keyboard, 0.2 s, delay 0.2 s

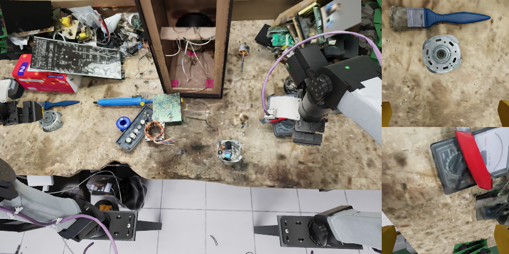R 262 555 259, 21 96 17, 20 -21 96, 86. L -555 583 315, -3 93 36, 99 0 10, 91. Camera 726, -6 91 41, 100 7 0

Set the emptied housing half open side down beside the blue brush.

esc
